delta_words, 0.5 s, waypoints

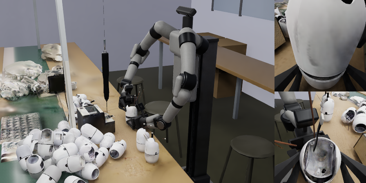R -35 759 1776, 31 30 -90, -94 -4 -34, 67. L -31 830 1769, -69 23 68, 70 0 71, 68. Camera 857, 0 34 94, 100 0 0

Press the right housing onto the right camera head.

R right 3 down 16 away 5 tipaway 1 close 11 L right 2 away 3 cw 1 close 8
